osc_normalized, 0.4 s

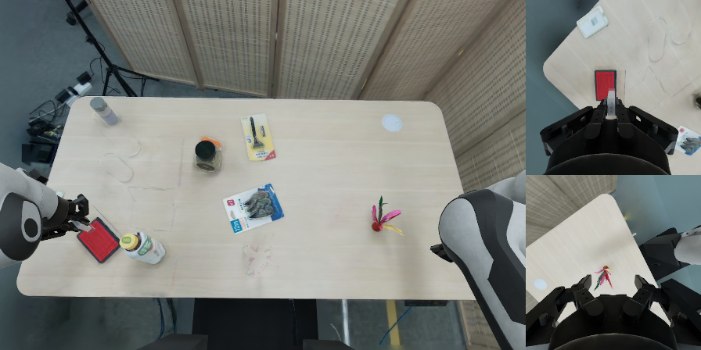R 364 -400 262, 0 0 -100, -88 48 0, 85. L 370 457 156, 0 1 -100, 78 -63 -1, 13. Camera 224 -4 882, 38 0 -92, 4 -100 1

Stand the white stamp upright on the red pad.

[0.000, 0.000, 0.000, 0.000, 0.000, 0.000, -0.99, -0.050, 0.076, -0.010, 0.001, -0.004, 0.013, 1.00]
